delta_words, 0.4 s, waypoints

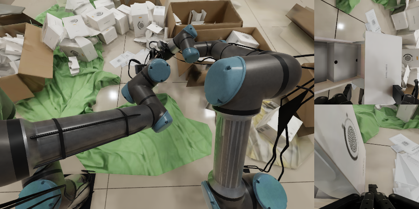R -24 667 630, -66 74 -6, -15 -5 99, 0. L -19 551 527, -10 67 74, -9 -74 66, 74. Camera 751, 1 89 46, 100 -1 0

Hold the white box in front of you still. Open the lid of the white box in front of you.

R left 1 down 1 near 1 tipaway 0 L left 2 up 4 away 10 tipnear 2 close 1
